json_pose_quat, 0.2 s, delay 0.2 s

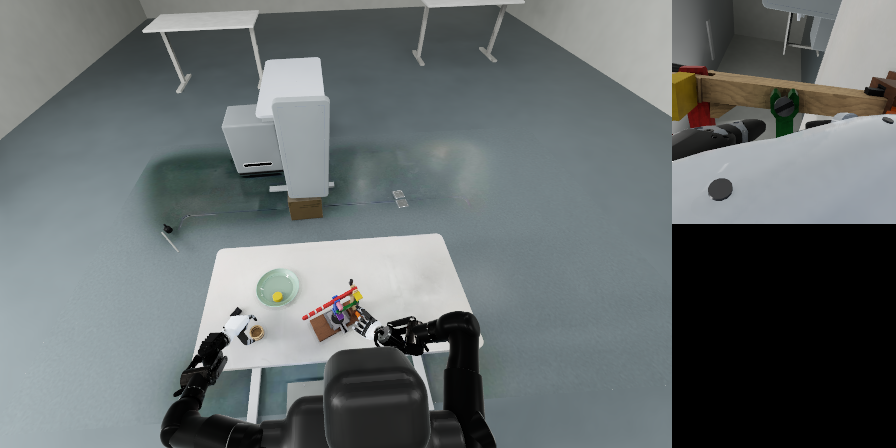R 449 -54 127, 92 39 -1, 5 -14 -99, 29, tips -26 116 186, -32 169 207, -38 125 157, -59 130 148, -79 136 140. L 416 378 39, 1 -50 -87, 100 1 0, 77, tips 8 96 196, 7 204 198, 23 127 151, 45 133 146, 66 138 140. Camera -45 34 1238, 65 -2 -76, -5 -100 -2
{"right": {"position": [0.449, -0.054, 0.127], "rotation": [0.556, -0.620, 0.346, -0.432], "gripper": 0.029, "thumb": [-0.026, 0.116, 0.186], "index": [-0.032, 0.169, 0.207], "middle": [-0.038, 0.125, 0.157], "ring": [-0.059, 0.130, 0.148], "little": [-0.079, 0.136, 0.140]}, "left": {"position": [0.416, 0.378, 0.039], "rotation": [0.184, 0.681, 0.685, -0.181], "gripper": 0.077, "thumb": [0.008, 0.096, 0.196], "index": [0.007, 0.204, 0.198], "middle": [0.023, 0.127, 0.151], "ring": [0.045, 0.133, 0.146], "little": [0.066, 0.138, 0.140]}}

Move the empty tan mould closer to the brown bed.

{"right": {"position": [0.448, -0.054, 0.127], "rotation": [0.556, -0.619, 0.346, -0.433], "gripper": 0.034, "thumb": [-0.026, 0.117, 0.185], "index": [-0.032, 0.169, 0.206]}, "left": {"position": [0.416, 0.374, 0.032], "rotation": [0.185, 0.682, 0.685, -0.181], "gripper": 0.074, "thumb": [0.009, 0.097, 0.196], "index": [0.007, 0.203, 0.198]}}
